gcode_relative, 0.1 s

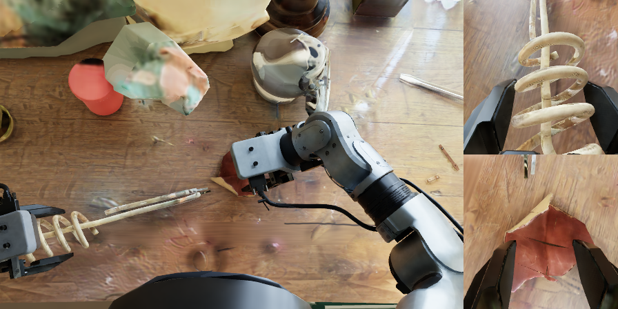R 248 -35 14, -19 58 -79, 95 30 -1, 45. L 139 217 66, 20 -70 -69, -96 -28 1, 55. Camera 129 18 689, 21 -5 -98, 4 -100 6

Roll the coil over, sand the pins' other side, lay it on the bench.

T1 G91 G1 X0.0 Y0.0 Z0.0 A0.0 B0.0 C0.0 S44.4
T2 G91 G1 X8.5 Y-4.2 Z10.2 A2.5 B0.7 C-1.2 S14.5
